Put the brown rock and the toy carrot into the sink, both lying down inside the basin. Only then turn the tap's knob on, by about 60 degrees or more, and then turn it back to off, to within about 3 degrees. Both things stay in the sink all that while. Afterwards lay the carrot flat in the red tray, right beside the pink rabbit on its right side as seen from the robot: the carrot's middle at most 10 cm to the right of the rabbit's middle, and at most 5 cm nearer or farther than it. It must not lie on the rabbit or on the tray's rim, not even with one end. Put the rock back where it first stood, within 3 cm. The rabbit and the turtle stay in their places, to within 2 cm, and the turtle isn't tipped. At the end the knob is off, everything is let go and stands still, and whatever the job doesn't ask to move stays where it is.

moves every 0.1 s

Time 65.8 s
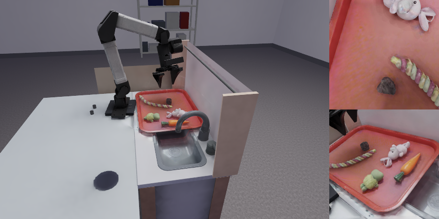C531 R503608493519594472411505454074

hold
hold
hold
hold
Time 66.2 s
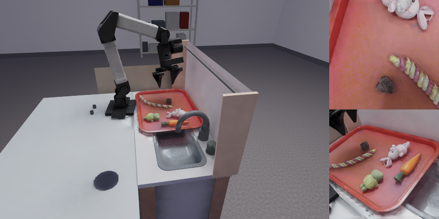C531 R503608493518594473411504455074

hold
hold
hold
hold
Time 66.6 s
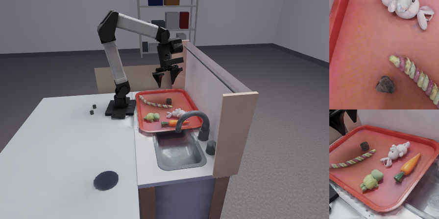C531 R503608493518594473411504455074

hold
hold
hold
hold
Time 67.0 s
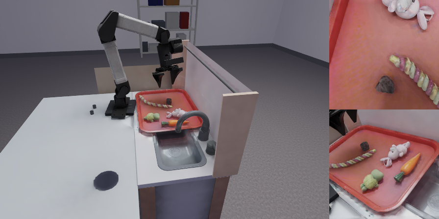C531 R503608493518594473411504455074

done
